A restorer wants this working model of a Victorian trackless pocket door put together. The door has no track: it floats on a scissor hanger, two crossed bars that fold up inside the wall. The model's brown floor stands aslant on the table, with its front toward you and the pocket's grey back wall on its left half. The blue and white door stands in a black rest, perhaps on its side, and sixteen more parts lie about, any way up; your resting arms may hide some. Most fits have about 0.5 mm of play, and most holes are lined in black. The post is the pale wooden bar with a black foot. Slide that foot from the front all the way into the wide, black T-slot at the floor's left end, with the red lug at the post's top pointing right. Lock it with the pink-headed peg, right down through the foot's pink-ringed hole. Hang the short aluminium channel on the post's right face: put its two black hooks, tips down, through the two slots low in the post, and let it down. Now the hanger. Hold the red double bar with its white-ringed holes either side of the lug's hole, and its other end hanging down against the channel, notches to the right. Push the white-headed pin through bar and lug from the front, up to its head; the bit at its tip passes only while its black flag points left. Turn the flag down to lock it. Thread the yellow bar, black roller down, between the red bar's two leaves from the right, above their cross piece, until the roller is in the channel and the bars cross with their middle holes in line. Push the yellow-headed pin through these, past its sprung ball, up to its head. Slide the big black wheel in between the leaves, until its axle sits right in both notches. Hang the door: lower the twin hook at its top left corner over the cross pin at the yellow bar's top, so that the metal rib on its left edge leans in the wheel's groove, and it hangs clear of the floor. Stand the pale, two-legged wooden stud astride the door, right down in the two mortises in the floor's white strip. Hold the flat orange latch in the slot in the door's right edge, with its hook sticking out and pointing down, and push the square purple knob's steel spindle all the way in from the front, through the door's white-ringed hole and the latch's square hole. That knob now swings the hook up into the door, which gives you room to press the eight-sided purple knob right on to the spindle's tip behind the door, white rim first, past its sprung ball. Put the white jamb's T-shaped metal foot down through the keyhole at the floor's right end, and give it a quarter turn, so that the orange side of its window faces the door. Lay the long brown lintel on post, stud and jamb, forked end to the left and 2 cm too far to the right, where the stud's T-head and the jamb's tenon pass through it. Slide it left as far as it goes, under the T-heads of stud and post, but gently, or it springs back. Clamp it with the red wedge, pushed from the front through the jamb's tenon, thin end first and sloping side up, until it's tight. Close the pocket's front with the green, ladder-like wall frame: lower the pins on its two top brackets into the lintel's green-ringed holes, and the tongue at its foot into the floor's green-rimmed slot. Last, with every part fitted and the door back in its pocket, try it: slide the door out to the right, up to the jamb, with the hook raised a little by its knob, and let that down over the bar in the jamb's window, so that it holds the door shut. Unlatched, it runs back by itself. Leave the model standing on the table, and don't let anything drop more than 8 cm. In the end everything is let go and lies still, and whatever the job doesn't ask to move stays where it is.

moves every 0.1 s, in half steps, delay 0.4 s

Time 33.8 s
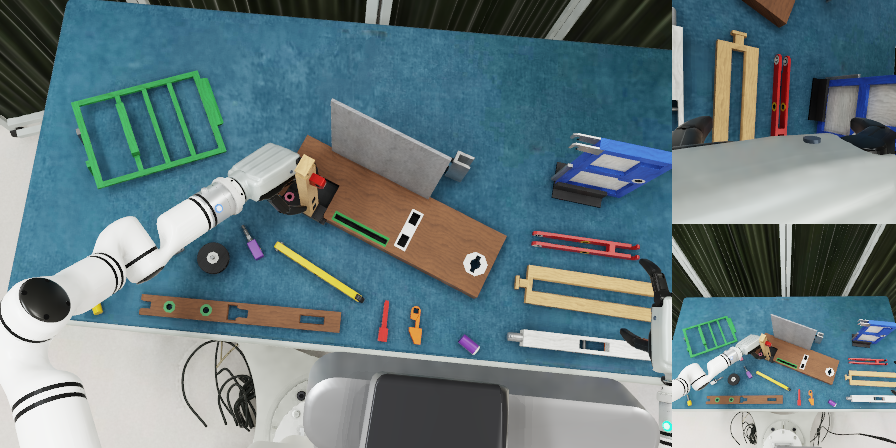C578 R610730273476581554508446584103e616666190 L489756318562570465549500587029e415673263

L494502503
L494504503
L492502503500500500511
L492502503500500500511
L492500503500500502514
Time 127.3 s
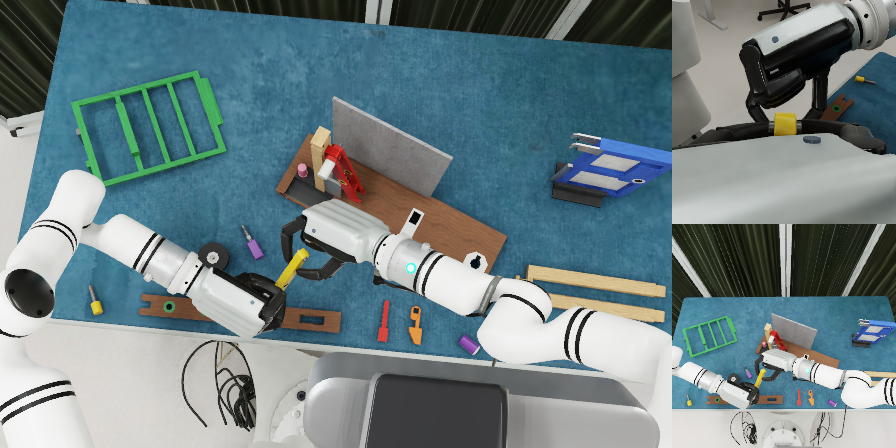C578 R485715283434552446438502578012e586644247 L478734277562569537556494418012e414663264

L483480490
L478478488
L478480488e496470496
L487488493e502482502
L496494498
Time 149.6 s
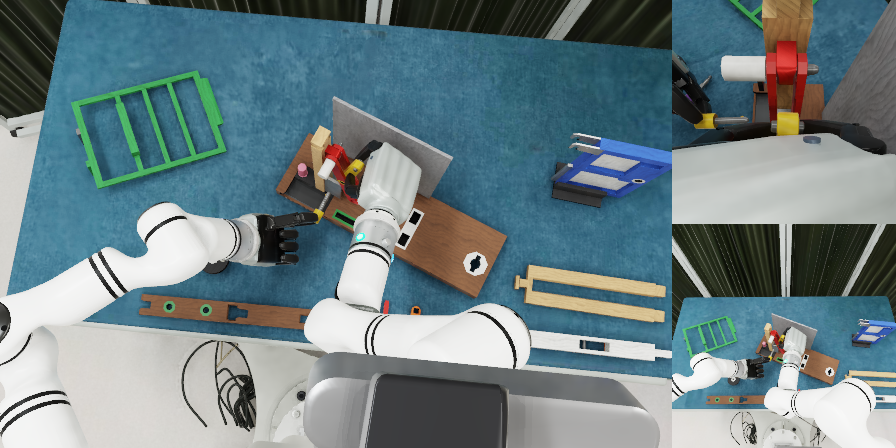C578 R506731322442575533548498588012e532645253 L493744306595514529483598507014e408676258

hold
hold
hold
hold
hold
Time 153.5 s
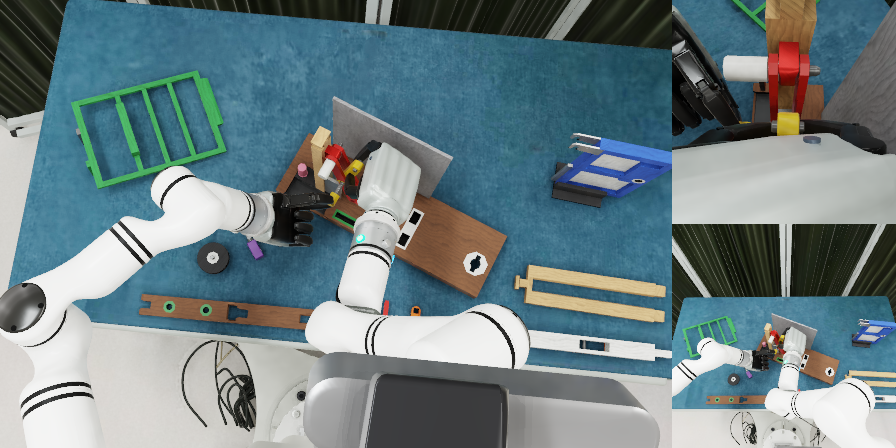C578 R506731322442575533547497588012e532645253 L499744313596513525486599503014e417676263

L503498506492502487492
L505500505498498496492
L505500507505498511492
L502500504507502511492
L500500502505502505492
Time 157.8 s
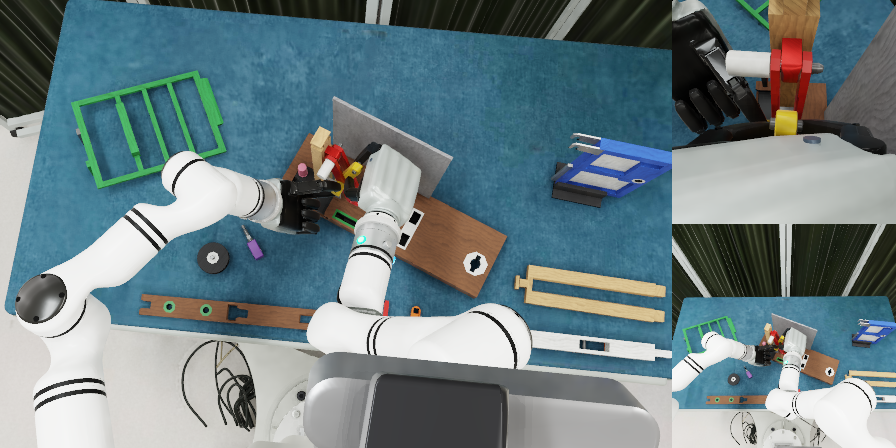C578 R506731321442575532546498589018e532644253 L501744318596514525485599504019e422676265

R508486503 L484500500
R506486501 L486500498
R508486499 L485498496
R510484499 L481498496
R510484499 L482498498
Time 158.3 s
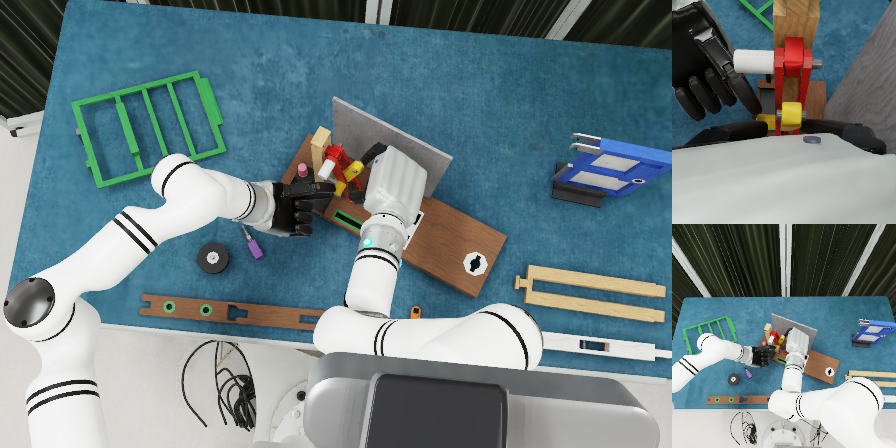C578 R508729320442575532546498589024e534641253 L498743317596514525485599504024e419675264

R508486501 L484498498
R504490504 L490500499
R500494504 L496500498
R500496504
R500496504
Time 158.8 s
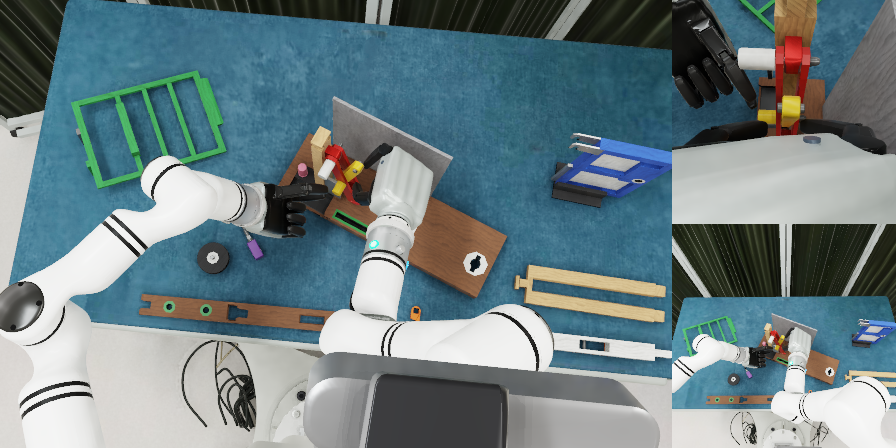C578 R510726319442575532546498589024e535639253 L495743316596514525485599504024e417675263

R500496504
R500496504
R500496504
R500496502
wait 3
R520498484492486499500 L479502490509512505506
R540500467485474496500 L455504481517522510506
R554496459483470494500 L440510483522524514508
R547494456483466496500 L441510481522526514507
R537490457488464503500 L450508482522526512509
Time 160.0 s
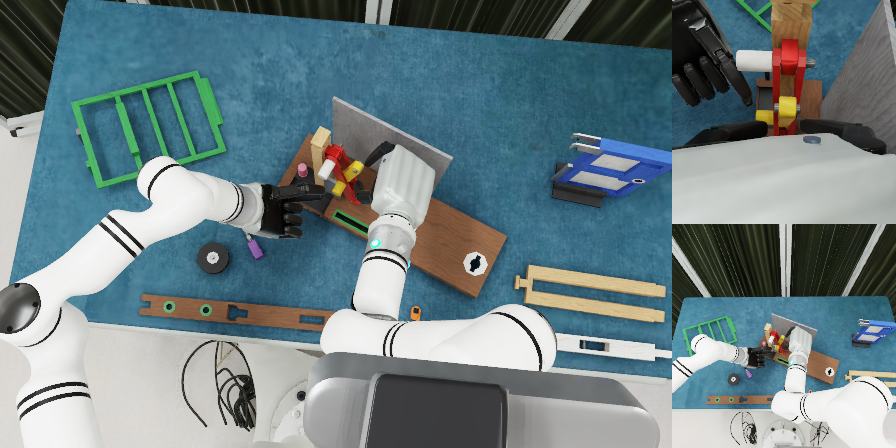C578 R510726318441576528542499591024e540637252 L494742315597514521484599506025e414675262

R533488458491464509500 L452508484523526511507
R525484457495466513500 L456508487523526509508
R523480459499466512500 L460506489523526507507
R517478460504466514500 L467502492523526507509
R516476462508468517500 L473500493523526505508
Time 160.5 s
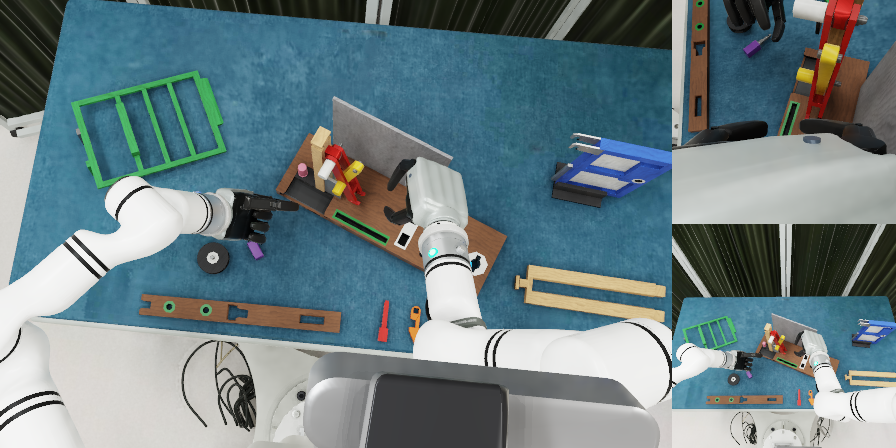C578 R521724306436577498510511599024e566628247 L480744309597523499479592533035e404673256

R516480462516472516500 L480498498523528505510
R518484464524474513500 L484498500521528504507
R520492463529482509500 L488494503522528501509
R522502467535488506500 L489494505522526501508
R515526456533494508500 L489496505522524501510
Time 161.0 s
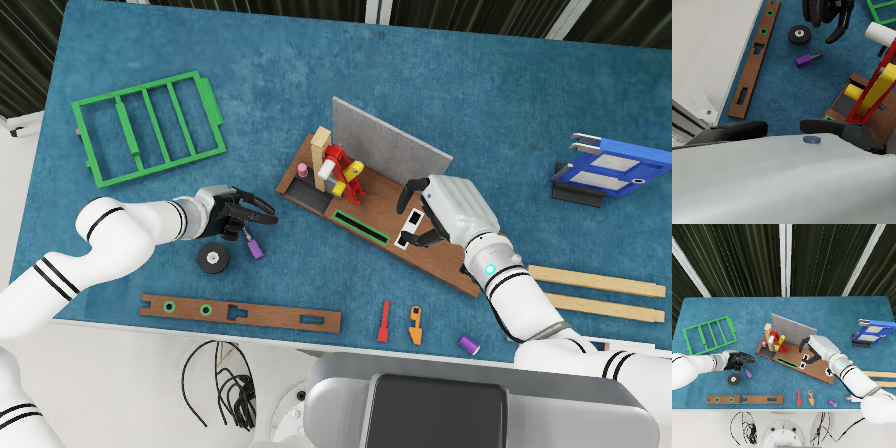C578 R524719298429569485484504599024e589632238 L473744307594530482484583553044e397673251

R512546448533498510500 L489498505520524502508
R504536463517500510500 L493500505512514501505
R494536464512500513500 L494500503510510499508
R491544459514500514500 L490504499512516501508
R489562445512498517500 L486506502512516501505
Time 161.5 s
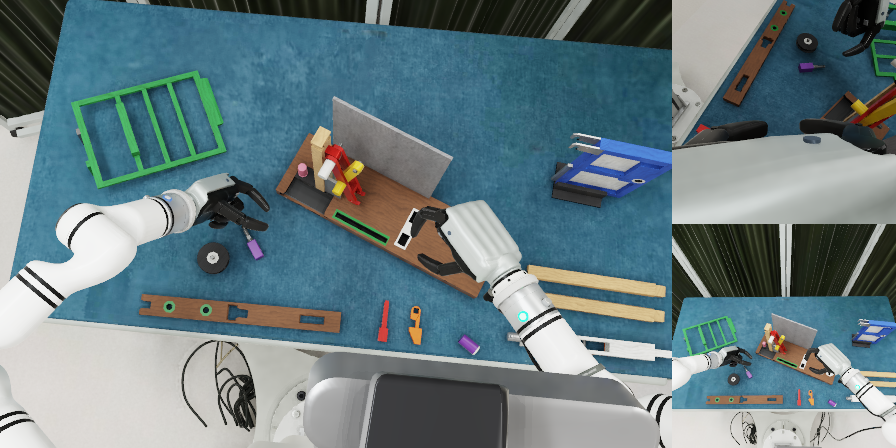C578 R529721288426567498474474593024e605651229 L470744307586538465498571571055e395674247

R490538463508498513500 L492502503508510501500
R492516485503500506500e502536480 L486508498512514503508
Re503512488 L473514495521524504508e491524475
L463520494523522503509
L463522492523522505506
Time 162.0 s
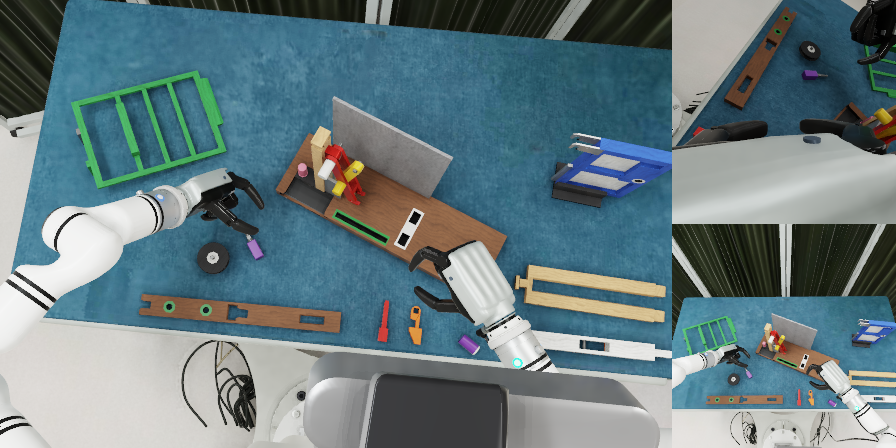C578 R528732278419558504477462590024e609672224 L468744307581542458506564577059e393676244

L458528489523522507507
L456528489523522505506
L456530487523520505505
L458530489523518503500
L462532486525520503500
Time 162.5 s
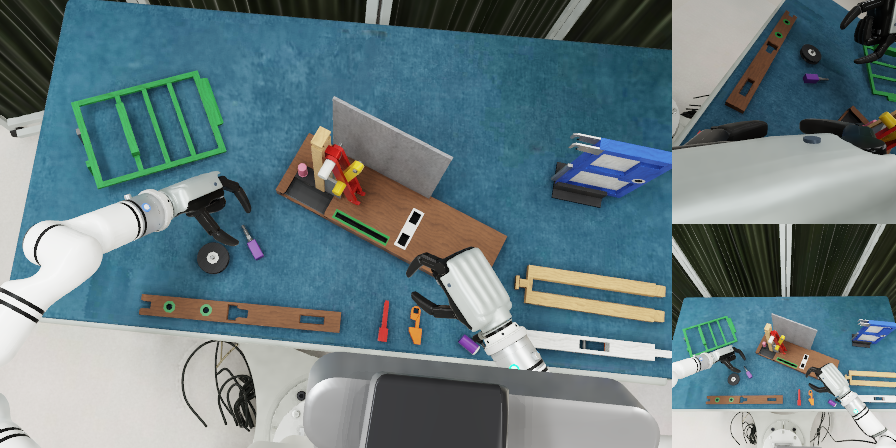C578 R528732278418557505478461590024e609676222 L458750304566557451522548585068e391682238

L464532486524518501500
L472532485524518501500
L476530487524516501500
L489518491514508498500
L493516493514506496500
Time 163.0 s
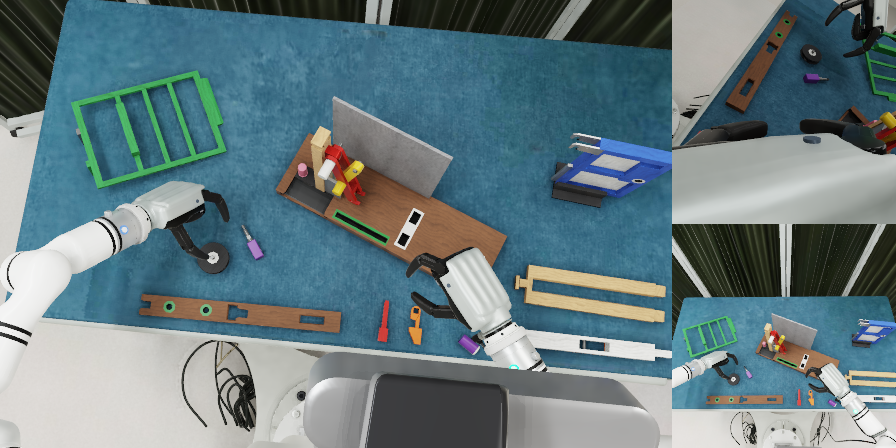C578 R528732278418557504478461590024e609676222 L447758301551573454539529588070e391690228

L491518495520510500500
L493520491516508498500
L497512494508504499500
L500510496508502499500
L498512498512506501500
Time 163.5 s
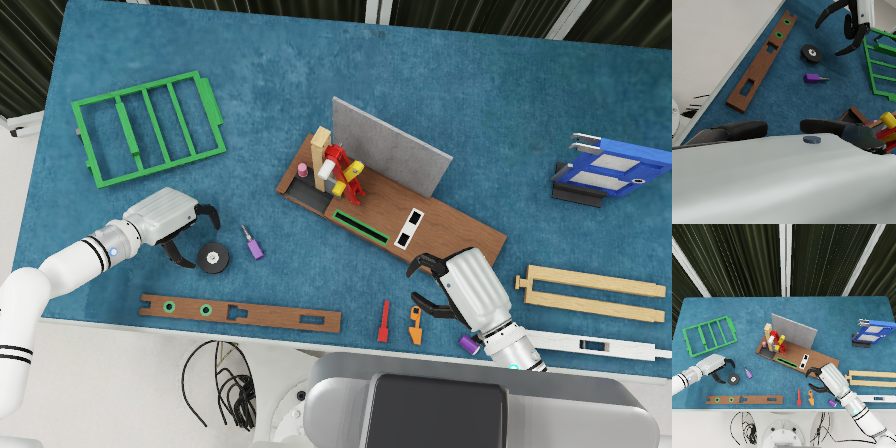C578 R528732278418557504478461590024e609676222 L442764299545581463549513586070e394698221

L497514494512506499500
L498512496512506499500
L497512494510506499500
L500508498506502499500
L502502498
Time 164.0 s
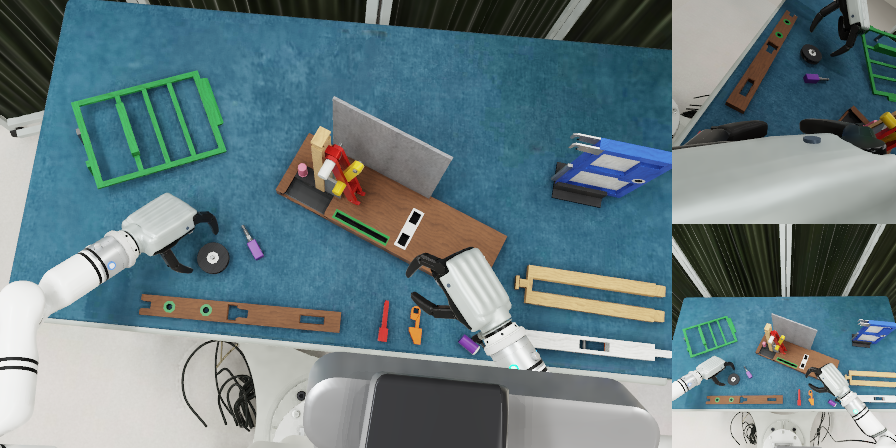C578 R528732278418557504478461590025e609676222 L441767298542585469553504585070e397702218

L502502500
hold
hold
hold
hold
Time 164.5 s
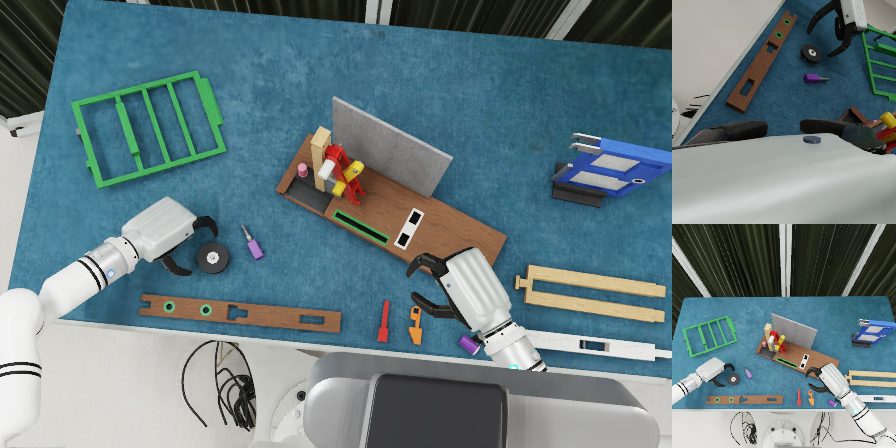C578 R528732278418557504478461590025e609676222 L441768297542587473555500583070e399704217

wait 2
L506510497
L509518495500502502500
L511520493
L509518493500504500500
L505510495
L508506497
L508508497
L509512495
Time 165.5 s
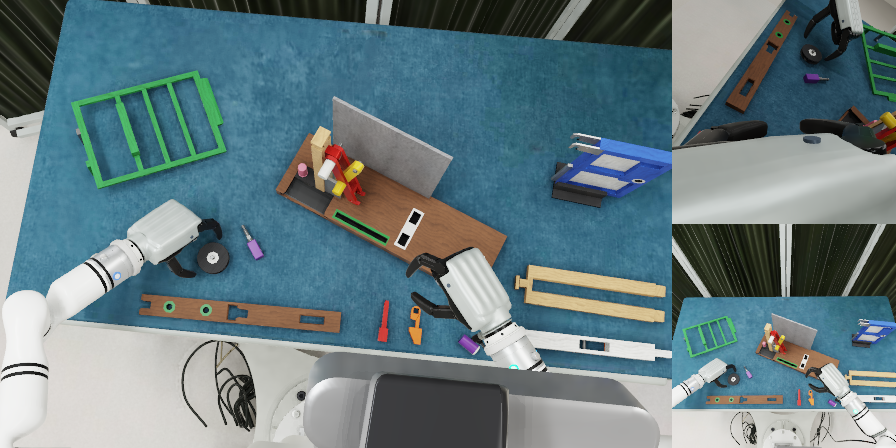C578 R528732278418557504478461590025e609676222 L442772297540587473556500583070e401706217

L507510495
L504506498498500500486
L500504498498500500486
L500502498500500500491
hold
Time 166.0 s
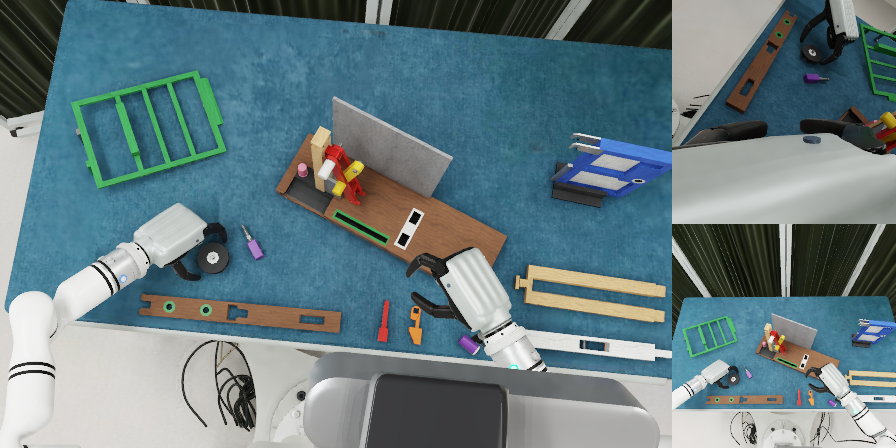C578 R528732278418557504478461590025e609676222 L444774296541587472557499582070e402707218

L500500498500500500460e490492499
L500500500500500500460e490492501
L500500500500500500460
L500500500500500500460
L500500498500500500460
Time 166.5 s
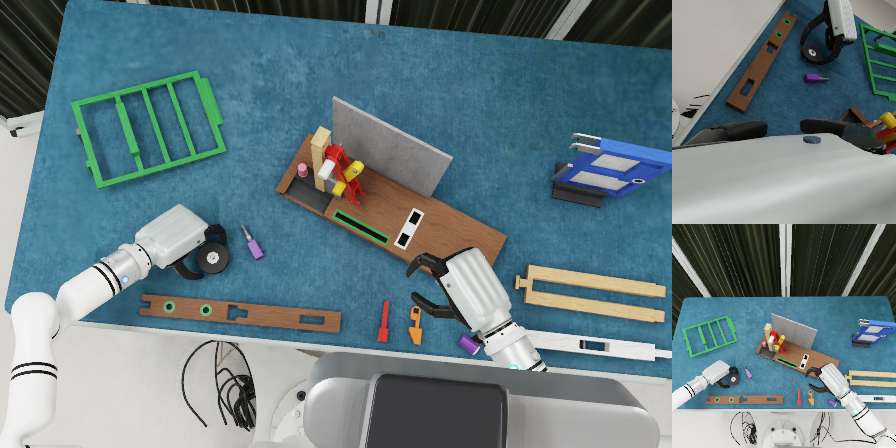C578 R528732278418557504478461590025e609676222 L444775296541587472557500582052e402707217

hold
hold
hold
hold
hold
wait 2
